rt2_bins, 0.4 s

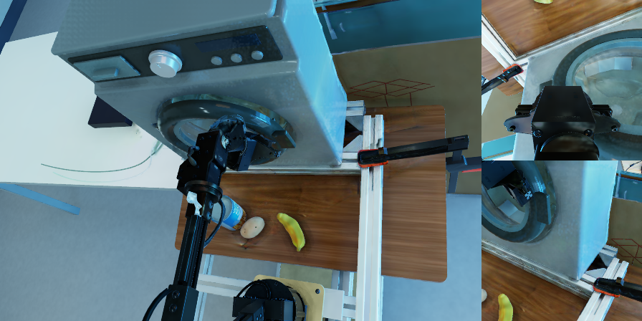R 264 18 249, 41 1 -91, 30 94 14, 23. Camera 7 -250 812, 33 45 -83, 18 -90 -41

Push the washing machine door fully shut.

0 110 128 141 128 129 127 2
